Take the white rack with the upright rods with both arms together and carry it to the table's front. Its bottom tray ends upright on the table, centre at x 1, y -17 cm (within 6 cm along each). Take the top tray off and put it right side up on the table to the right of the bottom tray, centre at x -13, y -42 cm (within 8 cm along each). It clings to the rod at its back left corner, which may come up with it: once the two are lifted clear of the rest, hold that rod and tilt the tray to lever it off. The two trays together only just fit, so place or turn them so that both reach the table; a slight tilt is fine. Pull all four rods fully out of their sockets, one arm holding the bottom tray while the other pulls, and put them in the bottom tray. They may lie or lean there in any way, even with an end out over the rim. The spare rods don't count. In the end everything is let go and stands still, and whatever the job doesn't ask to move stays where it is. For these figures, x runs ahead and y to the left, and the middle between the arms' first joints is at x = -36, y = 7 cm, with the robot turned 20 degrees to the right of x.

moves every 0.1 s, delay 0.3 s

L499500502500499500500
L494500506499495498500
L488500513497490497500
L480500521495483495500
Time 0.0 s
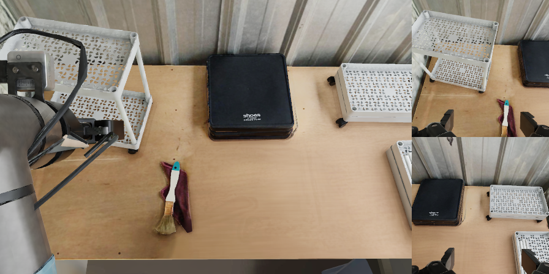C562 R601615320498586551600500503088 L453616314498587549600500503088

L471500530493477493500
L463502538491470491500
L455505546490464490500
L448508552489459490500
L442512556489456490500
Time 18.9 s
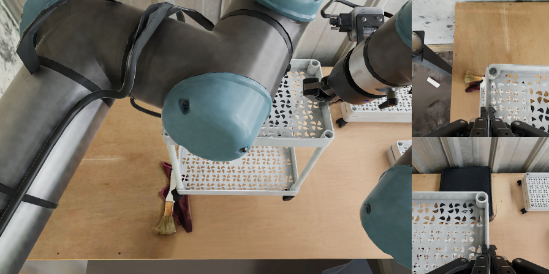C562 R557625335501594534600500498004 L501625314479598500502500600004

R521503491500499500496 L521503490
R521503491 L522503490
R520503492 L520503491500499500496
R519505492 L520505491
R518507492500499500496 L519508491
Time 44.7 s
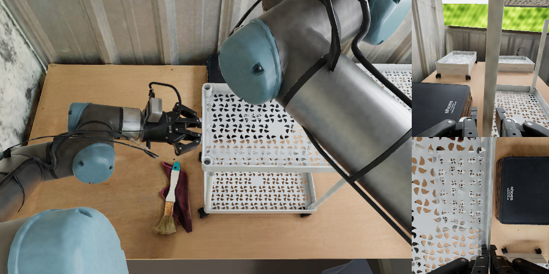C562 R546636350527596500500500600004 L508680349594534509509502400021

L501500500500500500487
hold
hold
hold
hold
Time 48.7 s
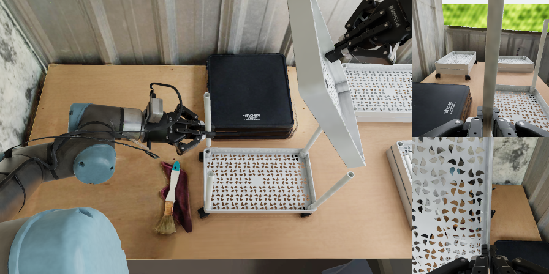C562 R556610349431572500498498600004 L508680349594534508508501400013

R510496500500500512496
R509496500500500509496
R508496501500500506496
R507496501500500503496
R507496501
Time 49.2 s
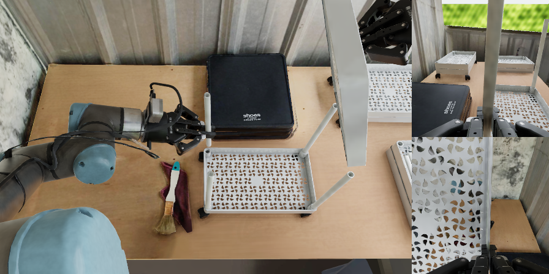C562 R559607349421562500498498600004 L508680349594534508508501400013

R506495501
R506495501
R505496500
R505496500
R504497500
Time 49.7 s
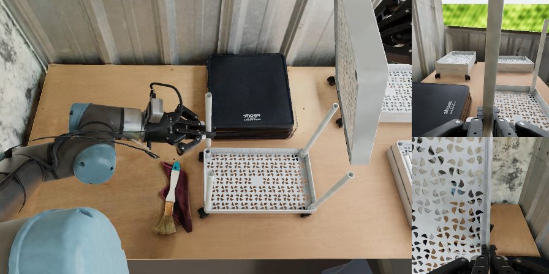C562 R561606349419559500499497600004 L509680349594534508508501400013

R504497501
R503497501
R503498501
R503498501
R503498501
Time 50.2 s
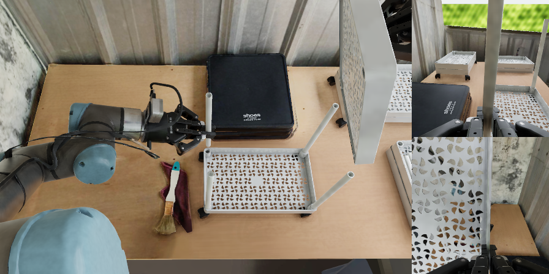C562 R563604349419559500499497600004 L509680349594534508508501400013

R503498501
R503498501
R503498500
R503497500
R503498500
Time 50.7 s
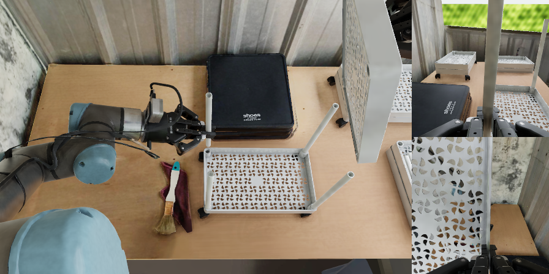C562 R563603349419559500499497600004 L509680349594534508508501400013

R502498501
R502499501
hold
hold
hold
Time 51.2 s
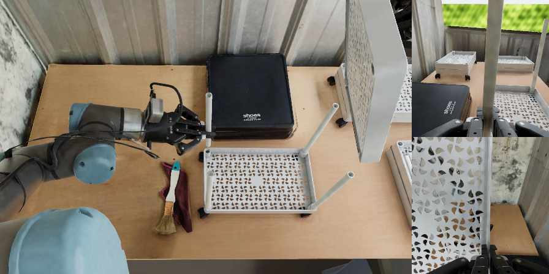C562 R564603349419559500499497600004 L509680349594534508508501400013

hold
R501502500499500500496
R503504498496502498496
R507508494493504496496
R512512490489508492496
R518517485486512489496
R524521480482516486496
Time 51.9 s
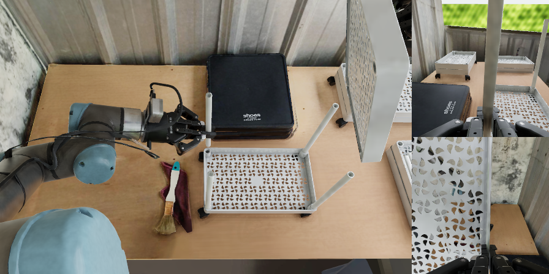C562 R565603349419559500499498600004 L508680349594534508508501400013

R531525476479520483496
R537528473476524480496
R542530470475528478496
R547531467474531476496
R552531465474534475496
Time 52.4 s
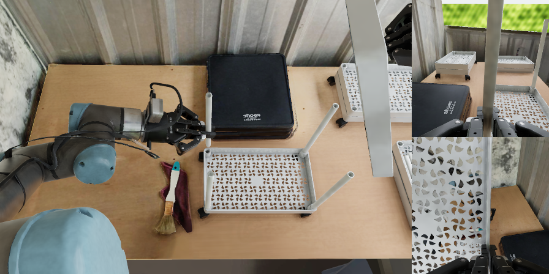C562 R570608345427568500513514598004 L508680349594534508508501400013

R556530463475537474496
R560528461476540473496
R562526461478541472496
R564524461481542472496
R564521461483542473496
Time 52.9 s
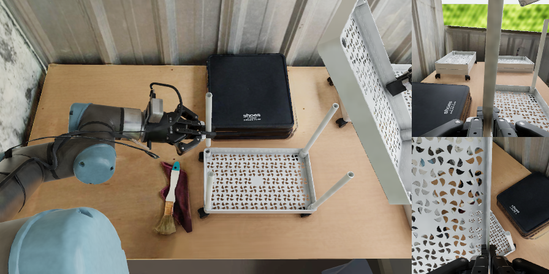C562 R584617335446584500548531582004 L508680349594534508508501400013

R563517462486542474496
R561514464489541475496
R557511466492538476496
R553508469494535478496
R547506472496531481496
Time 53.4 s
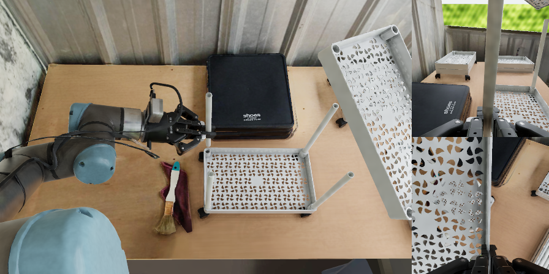C562 R603624324472596499585525546004 L508680349594534508508501400013

R540504476497527484496
R532503481498522487496
R523502486499516490496
R515501491499510494496
R509501494500506496496
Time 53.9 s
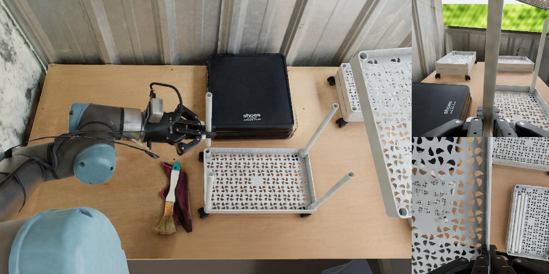C562 R618627315493600499599507512004 L508680349594534508508501400013

R504501497500503498496
R502501498
hold
hold
hold
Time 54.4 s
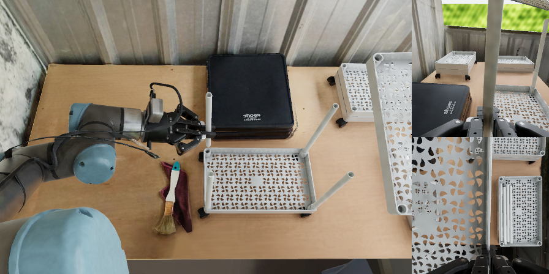C562 R623627312500600498600500501004 L508680349594534508508501400013

hold
R500505502
R500520509
R500543517
R500570525
R500597528
R500619526
R500635518
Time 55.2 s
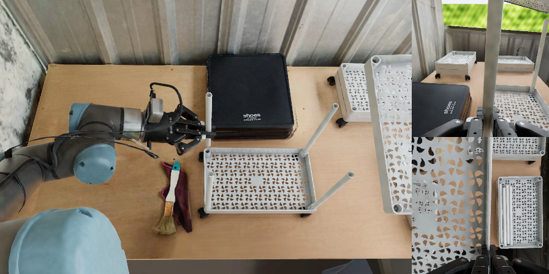C562 R623631314500600499600500500004 L508680349594534508508501400013

R500607510
R500611500
R500610489
R500612480
R500607473
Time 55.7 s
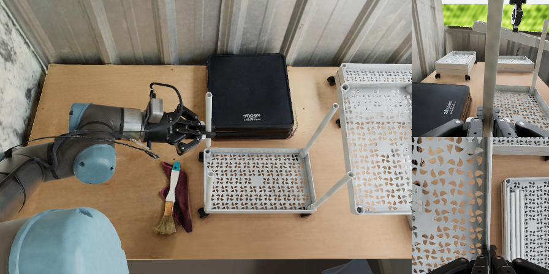C562 R623664321500600499600500500004 L508680349594534508508501400013

R500592470
R500569474
R500545481
R500526488
R500513494
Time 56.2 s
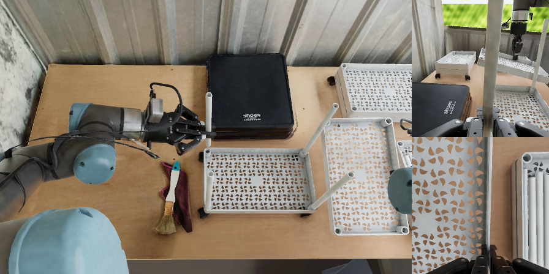C562 R623696315500600499600500500004 L508680349594534508508501400013

R500506497
R500503499
hold
hold
hold
